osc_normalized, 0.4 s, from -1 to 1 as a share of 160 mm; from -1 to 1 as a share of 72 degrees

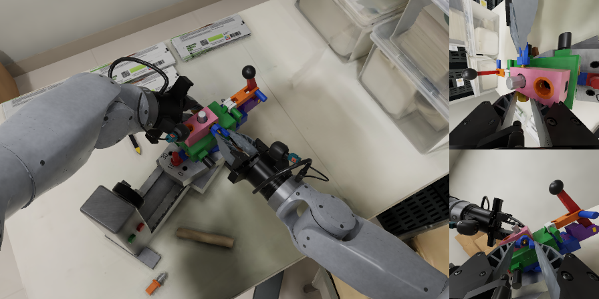R 440 -148 157, 97 25 -1, 21 -83 -52, 33. L 523 -123 156, 16 -70 -70, -17 68 -71, 21. Camera 117 23 809, 41 -21 -89, -47 -89 0

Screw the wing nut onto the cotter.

[0.005, -0.007, -0.010, 0.312, 0.077, -0.002, 1.00, 0.000, 0.000, 0.000, 0.000, 0.000, 0.000, 1.00]
